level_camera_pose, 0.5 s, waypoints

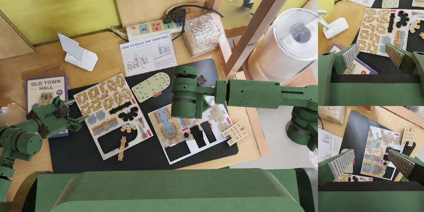R 116 999 305, 16 98 14, 60 2 -80, 83. L -296 1087 276, 35 83 43, 63 13 -76, 68. Camera 1160, 0 97 26, 100 0 0
R529750326516598514560502420083 L426772319535583543563513424068

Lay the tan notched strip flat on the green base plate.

R529750326516598514560502420085 L442765305549586515507513401070
